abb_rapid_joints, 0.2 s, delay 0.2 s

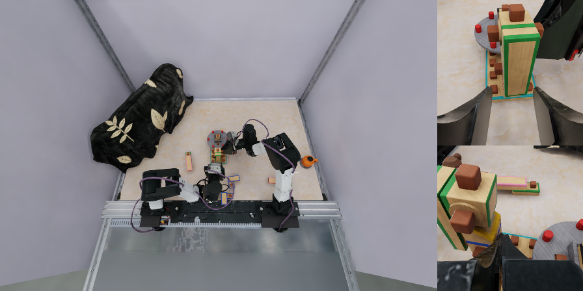R joints 23 115 50 44 -79 -24, 293 -4 94, -22 97 -7, 97 22 2, 1. L joints -81 105 30 63 -76 -12, 213 11 107, 99 -8 -6, -8 -100 3, 47. Camera -150 -21 979, 48 2 -88, 1 -100 -2
T_ROB_R: MoveAbsJ [22.8,115.3,49.5,43.6,-79.2,-23.8], vmax, fine, tool0;
T_ROB_R: g_MoveTo 0.6;
T_ROB_L: MoveAbsJ [-80.7,104.9,30.4,62.9,-75.8,-12.4], vmax, fine, tool0;
T_ROB_L: g_MoveTo 46.7;

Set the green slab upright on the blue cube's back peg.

T_ROB_R: MoveAbsJ [22.8,115.3,49.5,43.7,-79.2,-23.7], vmax, fine, tool0;
T_ROB_R: g_MoveTo 1.6;
T_ROB_L: MoveAbsJ [-81.7,108.4,27.7,70.7,-72.1,-10.6], vmax, fine, tool0;
T_ROB_L: g_MoveTo 42.8;
